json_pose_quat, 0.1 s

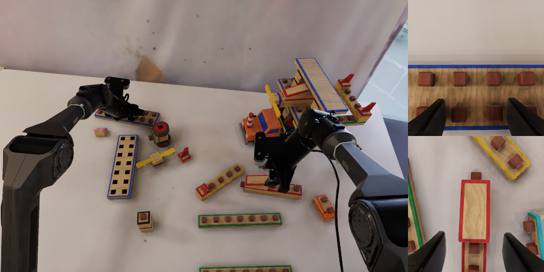R 386 -162 91, -1 26 -97, 100 -2 -2, 49. L 592 307 36, 50 -5 -87, -9 -100 0, 55. Camera 2 -36 733, 60 8 -79, 13 -99 0
{"right": {"position": [0.386, -0.162, 0.091], "rotation": [0.098, -0.709, -0.694, -0.086], "gripper": 0.049}, "left": {"position": [0.592, 0.307, 0.036], "rotation": [0.014, 0.965, -0.045, 0.258], "gripper": 0.055}}

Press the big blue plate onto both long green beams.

{"right": {"gripper": 0.050}, "left": {"position": [0.591, 0.307, 0.034], "rotation": [0.012, 0.966, -0.047, 0.255]}}
